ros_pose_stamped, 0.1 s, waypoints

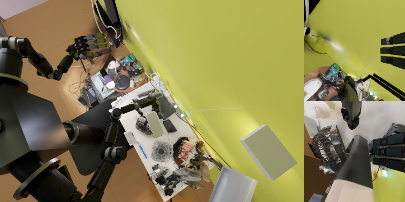R 464 -121 69, -35 -70 -63, -89 46 -1, 75, tips -111 -54 138, -131 -139 136, -105 -158 138, -82 -178 130. L 416 444 295, 78 2 -63, 63 -1 78, 114, tips -112 41 144, -161 174 130, -136 197 129, -109 216 121. Camera 393 -329 1278, 13 22 -97, 85 -52 0
right_pose: {position: {x: 0.4640, y: -0.1208, z: 0.0692}, orientation: {x: 0.468, y: -0.771, z: 0.230, w: 0.364}}
right_gripper: {position: 0.0753}
right_thumb: {thumb_x: -0.1111, thumb_y: -0.0536, thumb_z: 0.1384}
right_index: {index_x: -0.1314, index_y: -0.1390, index_z: 0.1361}
right_middle: {middle_x: -0.1055, middle_y: -0.1579, middle_z: 0.1377}
right_ring: {ring_x: -0.0816, ring_y: -0.1778, ring_z: 0.1302}
left_pose: {position: {x: 0.4156, y: 0.4437, z: 0.2954}, orientation: {x: 0.638, y: 0.639, z: 0.311, w: 0.296}}
left_gripper: {position: 0.1140}
left_thumb: {thumb_x: -0.1116, thumb_y: 0.0414, thumb_z: 0.1439}
left_index: {index_x: -0.1607, index_y: 0.1741, index_z: 0.1300}
left_middle: {middle_x: -0.1359, middle_y: 0.1965, middle_z: 0.1292}
left_ring: {ring_x: -0.1094, ring_y: 0.2157, ring_z: 0.1213}

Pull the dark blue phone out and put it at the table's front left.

right_pose: {position: {x: 0.4733, y: -0.1378, z: 0.0499}, orientation: {x: 0.450, y: -0.786, z: 0.239, w: 0.350}}
right_gripper: {position: 0.0745}
right_thumb: {thumb_x: -0.1111, thumb_y: -0.0534, thumb_z: 0.1385}
right_index: {index_x: -0.1321, index_y: -0.1398, index_z: 0.1360}
right_ring: {ring_x: -0.0822, ring_y: -0.1786, ring_z: 0.1301}
left_pose: {position: {x: 0.4166, y: 0.4429, z: 0.2973}, orientation: {x: 0.638, y: 0.639, z: 0.311, w: 0.296}}
left_thumb: {thumb_x: -0.1116, thumb_y: 0.0413, thumb_z: 0.1440}
left_index: {index_x: -0.1605, index_y: 0.1740, index_z: 0.1301}
left_middle: {middle_x: -0.1353, middle_y: 0.1958, middle_z: 0.1295}
left_ring: {ring_x: -0.1088, ring_y: 0.2149, ring_z: 0.1217}
